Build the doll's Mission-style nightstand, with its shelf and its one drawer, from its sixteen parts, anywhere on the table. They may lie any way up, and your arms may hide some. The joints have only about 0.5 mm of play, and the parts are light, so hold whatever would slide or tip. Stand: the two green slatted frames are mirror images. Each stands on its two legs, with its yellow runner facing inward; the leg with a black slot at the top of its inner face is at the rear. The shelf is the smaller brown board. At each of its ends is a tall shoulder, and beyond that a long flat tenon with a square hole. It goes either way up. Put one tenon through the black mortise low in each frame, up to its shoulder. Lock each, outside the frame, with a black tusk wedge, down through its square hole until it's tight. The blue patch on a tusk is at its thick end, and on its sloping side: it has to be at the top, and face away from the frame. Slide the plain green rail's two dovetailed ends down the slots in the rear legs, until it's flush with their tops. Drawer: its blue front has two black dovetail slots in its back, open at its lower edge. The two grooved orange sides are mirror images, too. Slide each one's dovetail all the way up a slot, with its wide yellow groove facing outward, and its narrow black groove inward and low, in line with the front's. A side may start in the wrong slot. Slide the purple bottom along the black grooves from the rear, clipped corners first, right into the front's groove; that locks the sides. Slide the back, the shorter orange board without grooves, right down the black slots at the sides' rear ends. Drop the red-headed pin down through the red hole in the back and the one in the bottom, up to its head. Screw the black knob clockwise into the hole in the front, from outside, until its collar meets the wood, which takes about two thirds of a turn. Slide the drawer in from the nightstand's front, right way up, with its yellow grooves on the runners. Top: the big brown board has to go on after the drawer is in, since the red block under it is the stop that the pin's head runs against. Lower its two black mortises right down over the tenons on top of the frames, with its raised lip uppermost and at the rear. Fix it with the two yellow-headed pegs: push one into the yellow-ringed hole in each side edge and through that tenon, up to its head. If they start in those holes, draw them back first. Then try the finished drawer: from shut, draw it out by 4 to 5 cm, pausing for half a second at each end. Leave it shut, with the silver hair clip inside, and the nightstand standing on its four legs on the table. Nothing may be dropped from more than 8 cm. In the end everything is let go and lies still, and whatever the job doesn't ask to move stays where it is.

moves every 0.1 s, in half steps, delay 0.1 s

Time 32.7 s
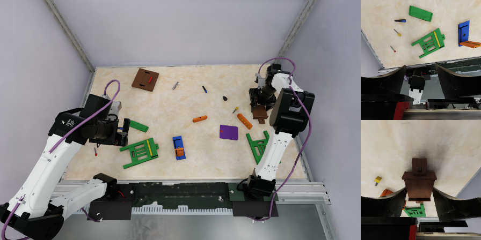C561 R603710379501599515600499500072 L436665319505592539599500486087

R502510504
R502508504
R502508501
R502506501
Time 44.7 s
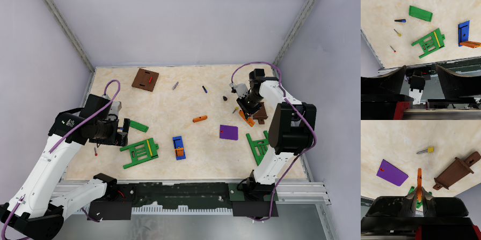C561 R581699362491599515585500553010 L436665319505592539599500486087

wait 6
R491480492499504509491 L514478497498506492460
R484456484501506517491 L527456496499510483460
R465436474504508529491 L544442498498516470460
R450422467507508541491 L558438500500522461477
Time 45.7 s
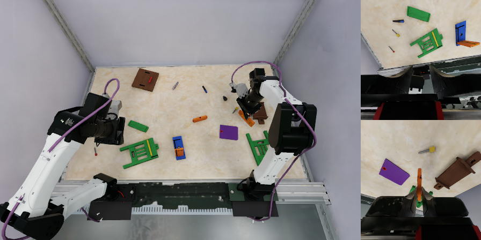C561 R579696361488598514584503554010 L437662320510592539599496484047

R455438470505508535491 L548460493498520467481
R450446464504510541491 L555466493496524463492
R440452460502512547491 L564466495496526459500
R430448453502512554491 L574458501498530453500
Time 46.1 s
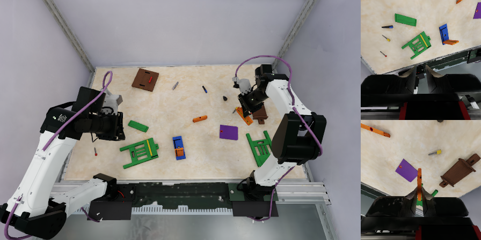C561 R573685358472594521584514553010 L445656320529588537595478477026

R425446447502512559491 L583454505501532448500
R421448445500512560491 L587450510503534445500
R419452445499510562491 L589448514507532442500
R419456445498510564491 L593446516507534442500
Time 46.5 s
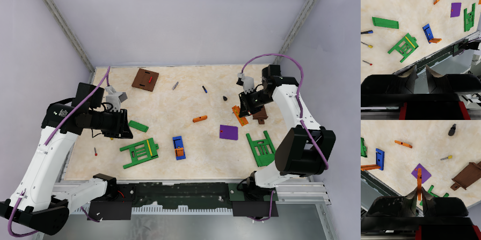C561 R564675352452583527581530550010 L455653320552581529585457469026

R418452450500510565491 L594446515508534441500
R419450455501510566491 L595450513507534440500
R420446461504510565491 L596454511505534438500
R420444465506508567491 L595458509502532439500
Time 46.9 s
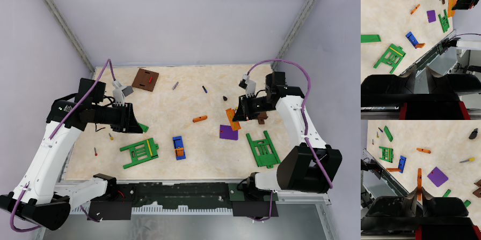C561 R555669344435570530574547548010 L464648323570567524570441459026

R421444467507508565491 L597458507500534440500
R422442469507506565491 L600454505500534440500
R425440472507506565491 L599452504501534438500
R427440473506504562491 L594452503500532440500
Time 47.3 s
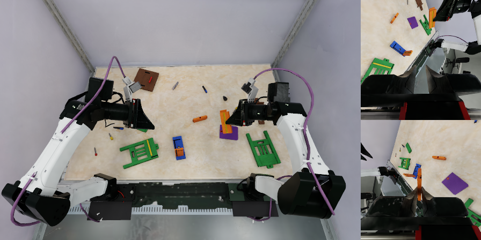C561 R545662338422550538563563546010 L477645325587548515548426452026

R430440475506502559491 L590452502500530442500
R438442480507502555491 L583450502502528446500
R443442484506502552491 L577450501505528450500
R448444484507504550491 L573452499504526455500
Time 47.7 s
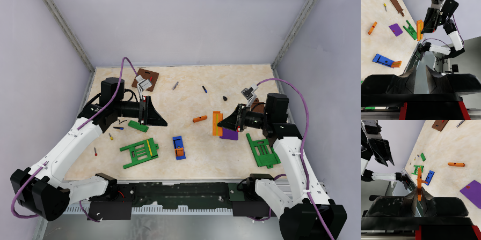C561 R536655332414528542547574547010 L489643327596526504525417451026

R449444483507504550491 L570454496506524458500
R447438479509506552491 L572458493506522463500
R449436483509508552491 L569462491505518467500
R465446495508512542491 L552468491507514476500
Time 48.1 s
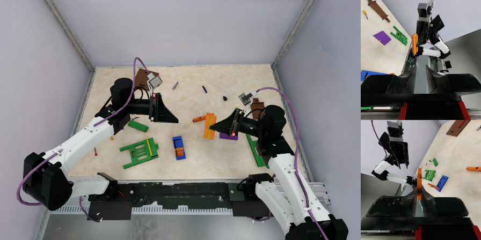C561 R526649325409506541528582549010 L501640328600508495504414449026

R473450501508514539491 L528474490507508483500
R480456508505516535491 L512480493505504489500
R481464504504514534491 L506486492503502492500
R483468503504514529491 L504494491
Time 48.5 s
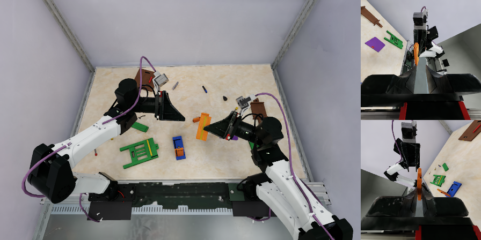C561 R521644323410493542517584551010 L504637328600502493498415448026

R493476510503514524491 L504500491
R495480511503514521491 L504500491
R497484512504514519491 L503500492
R493488507502512518491 L503498495
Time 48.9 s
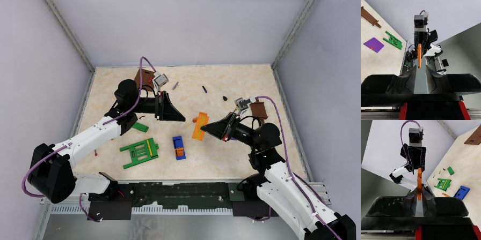C561 R518640322412484544511585552010 L505637328600501492496415448026

R492488504502510518491
R494486506504510519491
R498488506503510517491
R501492510503510514491
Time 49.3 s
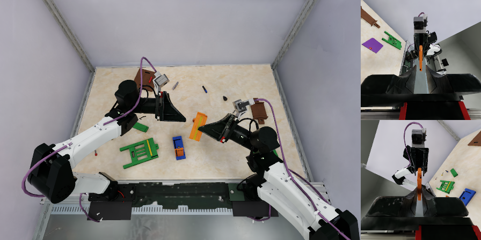C561 R516639320413479545506584553010 L505636327600500492496415448026

R505494511501510510491
R505500511499508509491
R505502511500506507491
R503504509498506506491
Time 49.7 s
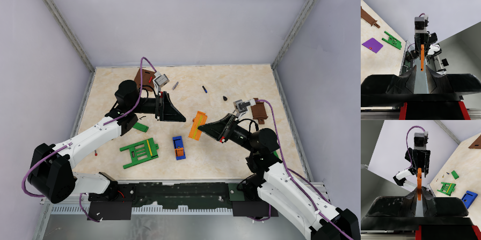C561 R517638321414477546506584554010 L505637327600500492496415448026

R503502507498504506491
R502496504501504506491
R501496503
hold
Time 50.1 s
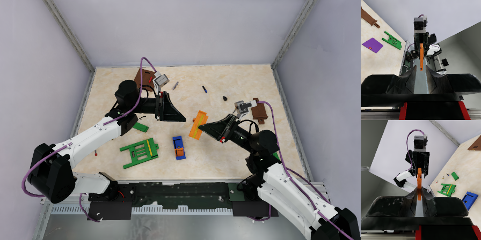C561 R517638322416474548505584553010 L505637327600500492496415448026

hold
hold
hold
hold
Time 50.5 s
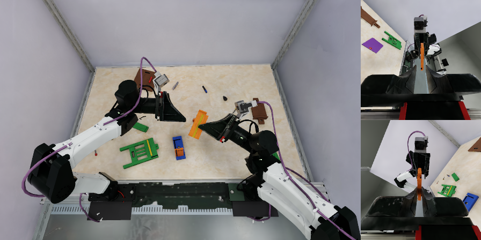C561 R517637322417473548504584554010 L505637327600500492496415448026

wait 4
L511498498
L521498497
L531496497502502501500
L538496501
L539494510
L537486513506496499500
